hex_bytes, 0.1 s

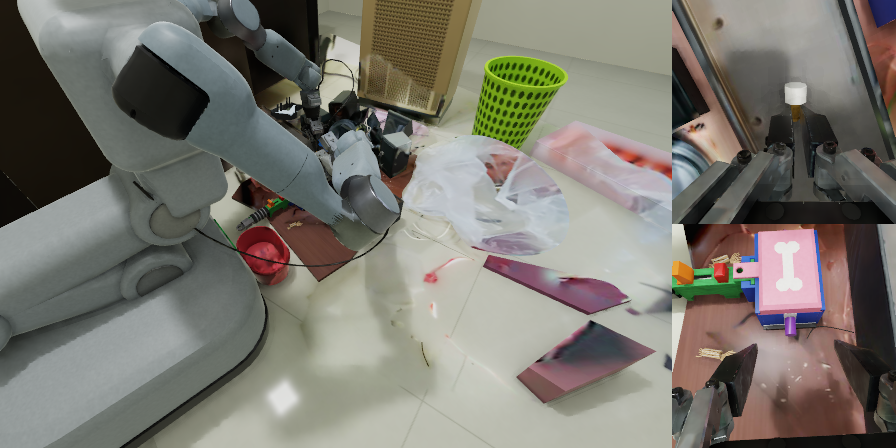R -62 755 878, -36 83 42, 73 -3 68, 61. L -83 795 1146, 7 97 -21, -95 0 -32, 7. Camera 893, 0 74 68, 100 0 0

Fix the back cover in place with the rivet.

80080080080080080068A7FA7FD7FE800800800FFF
